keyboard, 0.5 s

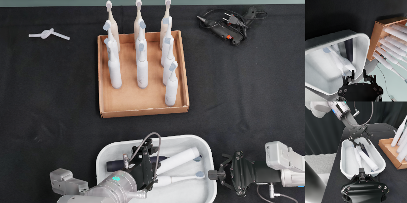R 125 902 199, -96 29 2, 3 1 100, 0. L 1 884 229, 39 74 54, -14 -54 83, 27. Camera 978, 0 93 37, 100 0 0

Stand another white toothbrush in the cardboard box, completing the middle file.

L> d8 f25 s15 k11 q13 l4
